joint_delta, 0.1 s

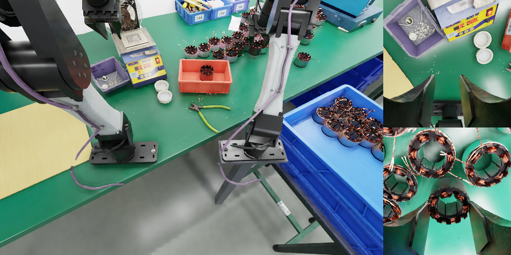R joints -13 135 121 -58 -3 -9, 490 -312 62, 31 -2 -95, -6 -100 0, 54. L joints 4 75 82 -69 2 3, 268 215 242, 47 1 -88, 1 -100 0, 34. Camera -253 17 544, 54 -4 -84, -4 -100 2

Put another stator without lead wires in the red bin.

R511459576406501505460 L500500500500500500501
